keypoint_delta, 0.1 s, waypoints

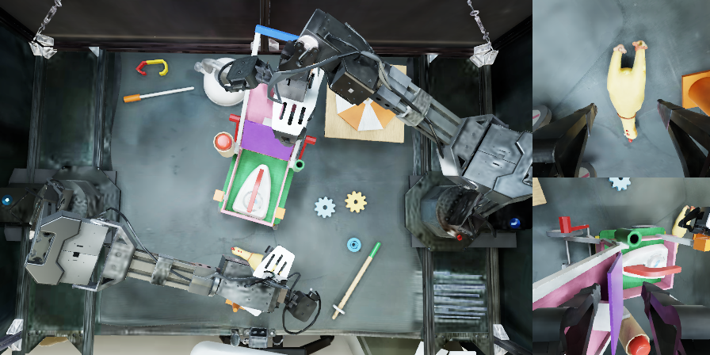R 53 597 133, -8 93 -37, -27 -38 -88, 37. L 5 801 -153, 0 100 0, -54 0 -84, 60. Camera 855, 2 100 8, 100 -2 0

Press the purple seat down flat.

R501511486500501504499497496 L500506499495500499500499506
